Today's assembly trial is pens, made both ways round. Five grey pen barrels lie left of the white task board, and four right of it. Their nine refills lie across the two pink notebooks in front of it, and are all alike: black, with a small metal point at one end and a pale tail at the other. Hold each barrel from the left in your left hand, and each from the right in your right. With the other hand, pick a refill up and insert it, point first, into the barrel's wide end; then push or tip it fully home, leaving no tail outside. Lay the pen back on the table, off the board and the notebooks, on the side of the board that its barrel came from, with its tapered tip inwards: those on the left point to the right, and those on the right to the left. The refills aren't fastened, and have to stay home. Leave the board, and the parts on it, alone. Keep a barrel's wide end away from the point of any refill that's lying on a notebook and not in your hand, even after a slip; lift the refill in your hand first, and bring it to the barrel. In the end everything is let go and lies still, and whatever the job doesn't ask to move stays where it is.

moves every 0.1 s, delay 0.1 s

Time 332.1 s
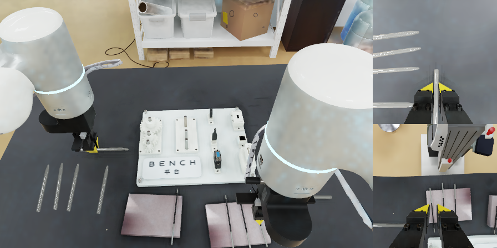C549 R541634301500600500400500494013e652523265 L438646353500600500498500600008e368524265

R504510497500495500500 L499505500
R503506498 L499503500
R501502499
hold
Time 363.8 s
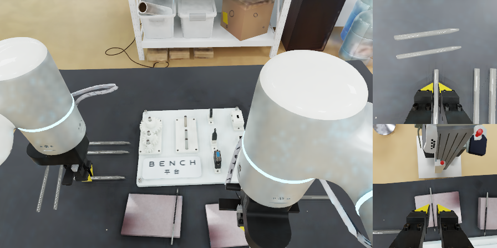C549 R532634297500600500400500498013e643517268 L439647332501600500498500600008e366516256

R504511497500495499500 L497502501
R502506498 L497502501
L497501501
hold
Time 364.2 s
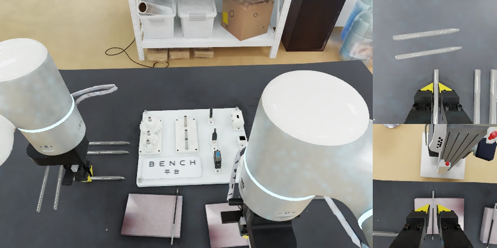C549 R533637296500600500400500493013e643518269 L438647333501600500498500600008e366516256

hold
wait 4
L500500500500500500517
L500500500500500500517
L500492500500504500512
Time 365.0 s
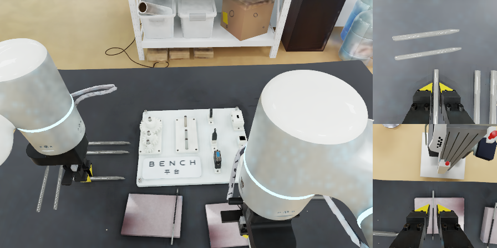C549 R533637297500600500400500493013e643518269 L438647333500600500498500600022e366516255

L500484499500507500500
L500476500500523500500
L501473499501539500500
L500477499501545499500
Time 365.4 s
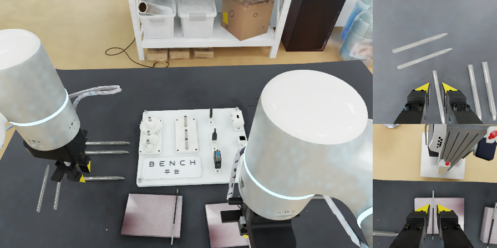C549 R533637297500600500400500493013e643518269 L437641332499600500533500594023e364514252

L498484498500548499500
L497491498500548499500
L497494498500548499500
L497496497500548500500
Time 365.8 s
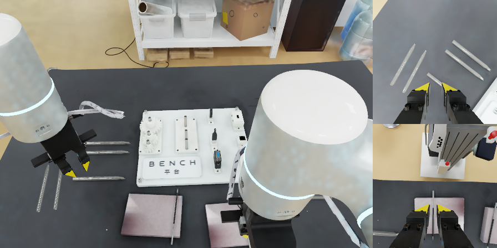C549 R533637297500600500400500493013e643518269 L435637332500600500589500545023e361514247

L497497497500549500500
L497498498500549500500
L497498499500548500500
L497498499500549499500
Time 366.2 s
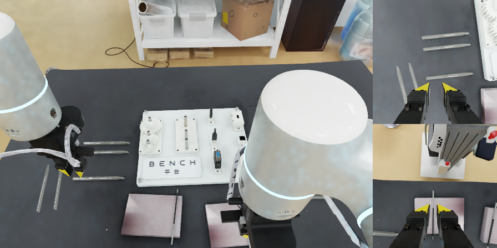C549 R533637297500600500400500493013e643518269 L434637330500600499596500471023e359515246

L497498499500549499500
L495499499501548500500
L496498499501549500500
L497498498500549500500
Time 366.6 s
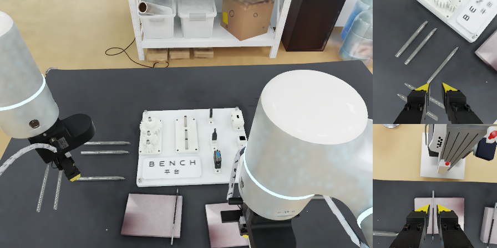C549 R533637297500600500400500493013e643518269 L432637329500600500549500413023e358516246

L497498498500549500500
L496498498500550500500
L496499497500549500500
L495499496500549499500
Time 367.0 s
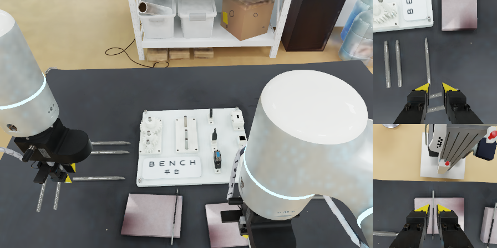C549 R533637297500600500400500493013e643518269 L430637328499600500475500403023e357517246

L495499495500549499500
L492499494500549500500
L492499492500549500500
L489500490500543500500
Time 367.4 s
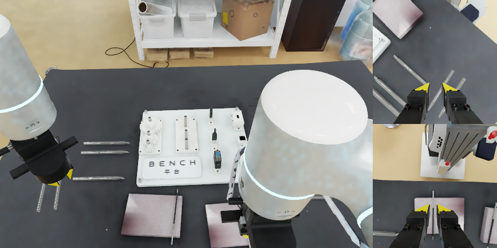C549 R533637297500600500400500493013e643518269 L426637326500600500414499448023e355518244

L485502488501536500500
L488507490500522500500
L492511492500509500500
L498508496500504500500
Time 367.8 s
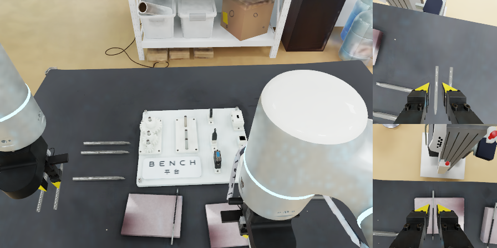C549 R533637297500600500400500493013e643518269 L422639323500600501402500482023e353517240

L500504496
L501501498
L501501498
L501501498
L501500499
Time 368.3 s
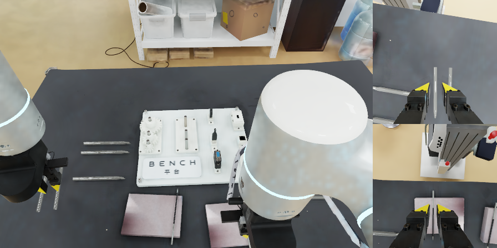C549 R533637297500600500400500493013e643518269 L421640323500600501402500483023e353518241

hold
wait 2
R501505500 L501506500
R501511501 L501512499500499500500
R502518500 L500518499
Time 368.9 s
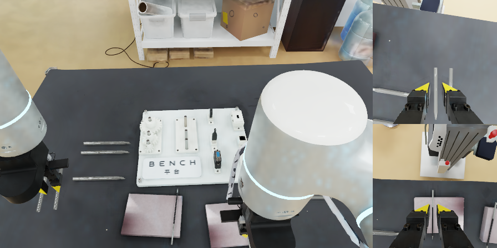C549 R533638297500600501400500493013e643519270 L422642322499600501402500483023e353519242

R503523498 L499521499
R503519497 L499516499
R503513497 L499510499
R502506498 L499504501
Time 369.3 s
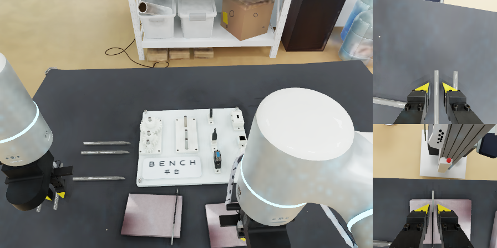C549 R533644297500600501400500493013e642521272 L422647322499600500402500482023e352521244

R501502499e504505502 L499502501
Re504505501
hold
hold
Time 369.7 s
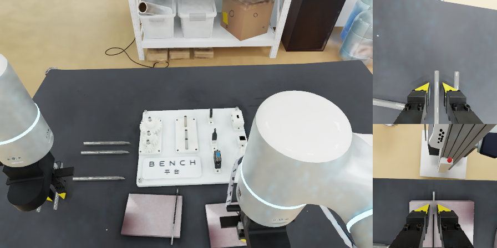C549 R534645297501600500400501493014e642522273 L422648322500600500402500482023e352521245

hold
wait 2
R500500499500500500495 L499500500500499500478
R500500500500500500495 L499500500500499500478
R500501500500500500494 L500500500500500500490
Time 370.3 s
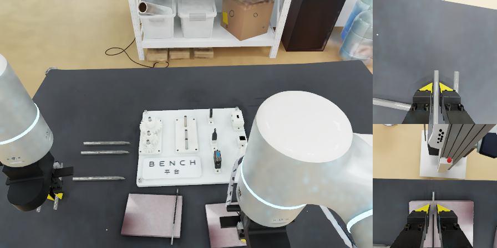C549 R533645297500600500400500494009e642522273 L422648322500600500402500481008e352521245

R500500500500500500495 L500500500500500500494
R501500500500500500495 L500500500500500500494
L500500500500500500494
hold
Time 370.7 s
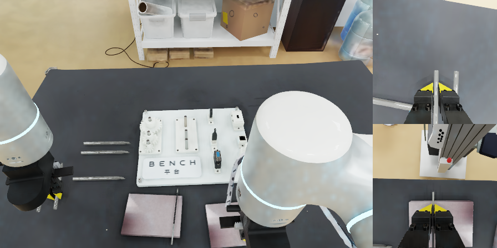C549 R533645297500600500400500493002e642522273 L422648322500600500402500481008e352521244

hold
R500494500500501500505 L501493500500499500494
R500488500 L501486500500498500494
R497471505497513497500 L509472500498483499494
R494457510494524494500 L518462500497469499494
R483451522492534495500 L527464503497460498494
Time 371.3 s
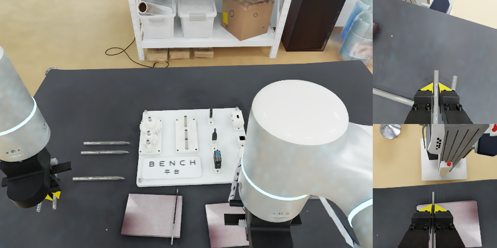C549 R536639296507599491401508513003e641519272 L424641320501600495410499457008e353519243

R480454526489542495500 L531471503496453498494
R481463528485545496500 L530482501495451496494
R481469529484546499500 L531488500496451495494
R484474530484547503500 L530492496496450494494
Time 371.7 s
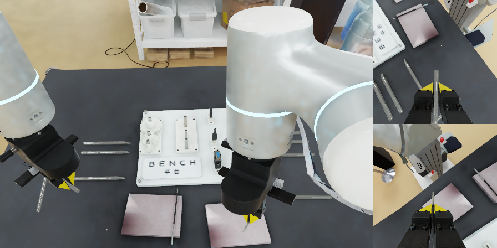C549 R530625301501594466429524566003e637516272 L436632321511599493464498407008e355516243

R487476530484548506500 L532493494496451493494
R491477531485548509500 L534493492496452492494
R493476533487548512500 L536492491497452491494
R494475532490548514500e529495473 L541491489498453489494
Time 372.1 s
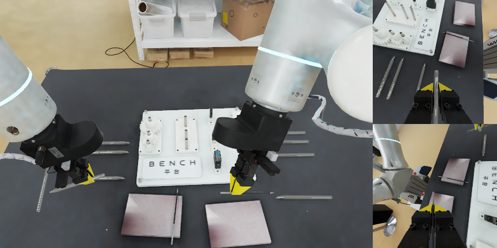C549 R523615312461582458483538591003e642517269 L450628322525597503539493408008e356515241

R495475529492548514500e526491469 L545491488499455488494
R495474527496546513500 L551491486501459485494
R493473525499545512500 L558489485504462483494
R491475521501539510500 L564490483505471481494
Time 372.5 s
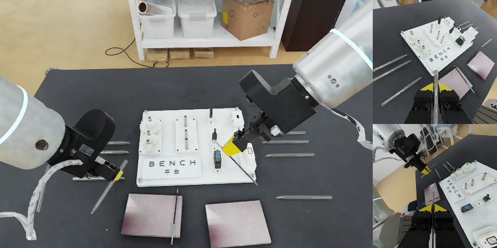C549 R520602329426567496538547579002e647513260 L469623321536589528586479454008e360513244

R488478515503532507500 L568489484508480480494
R489482513502524503500 L569489488510491479494
R490488510502517499500 L571487491513502480494
R490487515503516499500 L560490497511504485494
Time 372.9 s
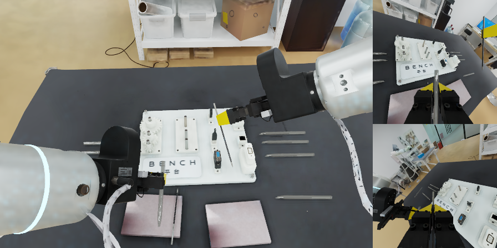C549 R516592337425560528562551559002e636503256 L495618315555569547584455469008e371513257

R489486515503516499500 L554488501510506490494
R488492512502514499500 L542486503507504494494
R486495510503513498500 L532488500504503496494
R487504503502508498500 L516493499502501498494
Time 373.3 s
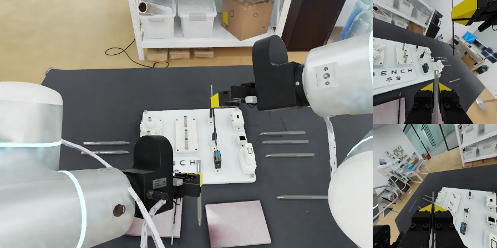C549 R513589343432558545574552544002e615492253 L510615315563560550578451461008e381513265

R487508496502503498500 L507497499
R494506497 L503498499
R497504498 L501499499
L501499499
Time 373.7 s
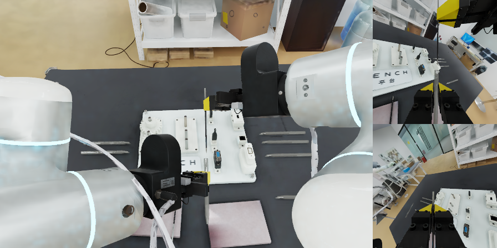C549 R510591342435559548576550543003e603490252 L511615315563559550578451460008e382514266

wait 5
R500501497
R501503494
R500506492
R500507492
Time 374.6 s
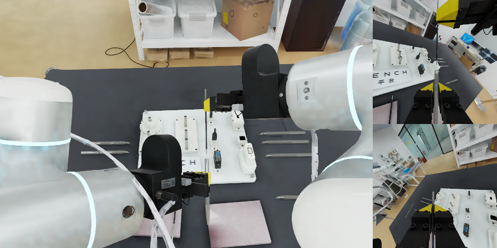C549 R511591341435558549576550542003e602490252 L511615315563559550577451460008e382514266

R499505493
R499504494
R499504495
R498504495
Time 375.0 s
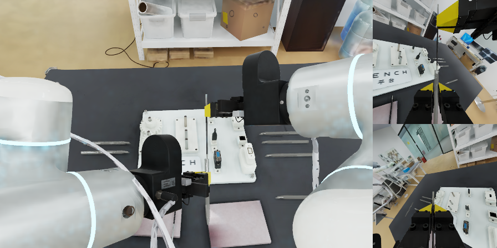C549 R511593339435558549576550542003e602490253 L511615315563559550577451460008e382514266

R499504494
R499505494
R499504495
R499502497
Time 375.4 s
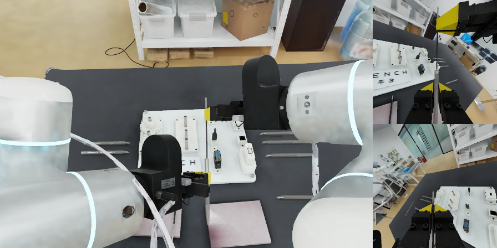C549 R510594337435558548576550542003e601490253 L511615315563559550577451460008e382514266

hold
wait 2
R500506492
R500512485
R500520477
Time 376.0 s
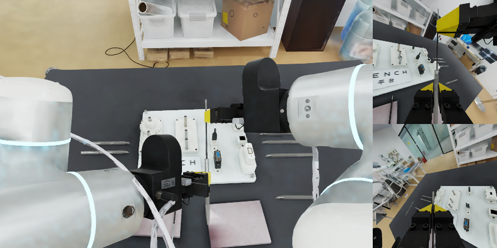C549 R510595335435558549576550542003e599490253 L511615315563559550577451460008e382514266

R500525473
R499524474
R499522476
R499513486
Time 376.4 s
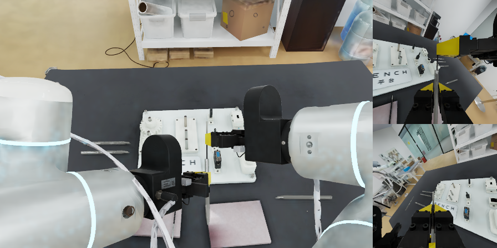C549 R511602327435558549576550542003e594491256 L511615315563559550577451460008e382514266

R499508493
R500502499
Re504501501
hold
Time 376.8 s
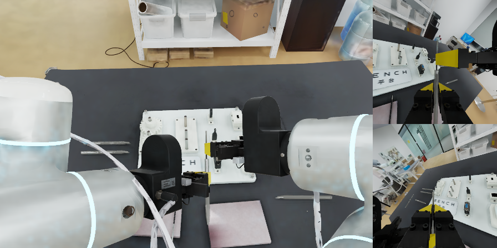C549 R511604325435559548576549543002e593492256 L511615315563559550577451460008e382514266

R498499500
R500500501
hold
hold
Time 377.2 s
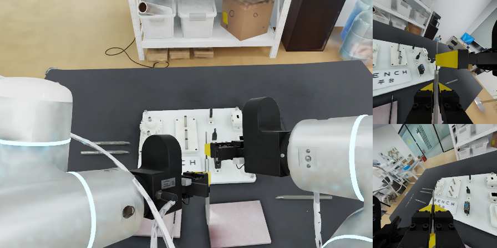C549 R510604325435558548576550543003e593492257 L511615315563559550577451460008e382514266

hold
hold
R500500500500500500514
R500500500500500500512
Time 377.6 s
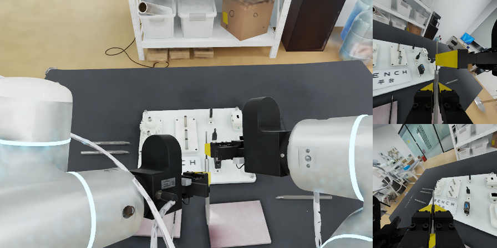C549 R510604325435558548576550543006e594492256 L511615315563559550577451460008e382514266

R504496496500498499507
R508493492499497498500
R507495486497485493500 L492500500
R504500482495474487500e573499481 L483501500499498500494
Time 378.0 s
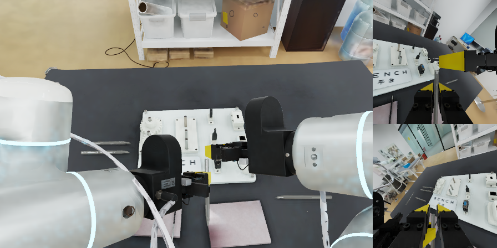C549 R510605320434565537573545551013e603492254 L511614315564558550577451460008e380513264

R503503490497468484500 L462506502494487500494
R490504494499461482500 L446510503490478501494
R486509497503458482500 L439512501487470500494
R484510498506457484500 L437515502485464499494
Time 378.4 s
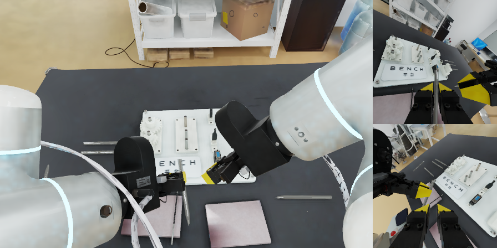C549 R510612313446584500544528586013e620494254 L492618318547566558584447492008e373511256

R481514494508455485500 L440515500484463500494
R479516492509453486500 L442514500483462499494
R478517491510452488500 L442514501481462499494
R478519490511452490500 L443515502480462499494
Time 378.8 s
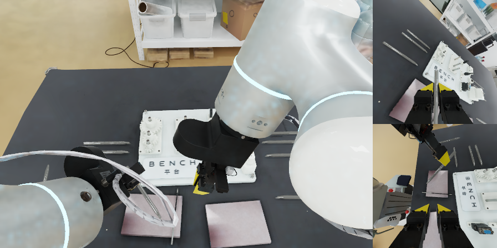C549 R505619309472595484481511597013e615499263 L469625318515581556572452550008e367507244

R479520488511452492500 L443515504478462498494
R480522486510451493500 L444515505476462498494
R481523486510451494500 L443516507474463496494
R482524485510451494500 L445518508473464493494
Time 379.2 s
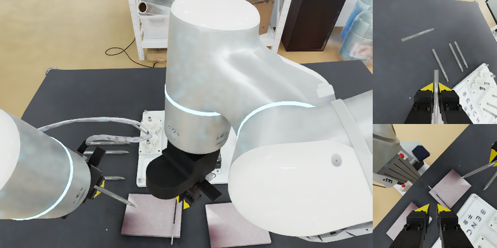C549 R498626306493599488421501561013e603502270 L448631318496596526531476592008e364507240

R486524485510457496500 L452529508478471493494
R487524484509462498500 L461539507484479494494
R495523487505475498500 L478538500490489497494
R500522491502488498500 L489530499495495499494
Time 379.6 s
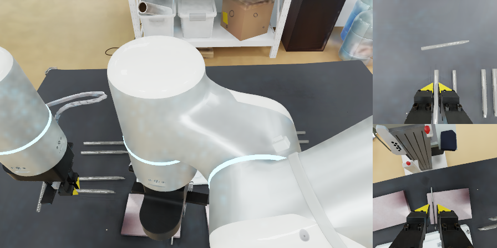C549 R493634302499600500401499512013e596504273 L434643320500600502499498600008e361511243

R501513497500495499500 L498518499
R502507498e500504504 L499511499
R501503499 L499505500
L499502500
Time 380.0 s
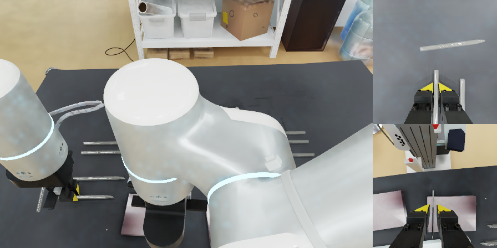C549 R493637302500600500400500508013e594505274 L433647320500600501498499600008e361514246

hold
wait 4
L500501500500500500517
L500500500500500500517
L500492500500502500512
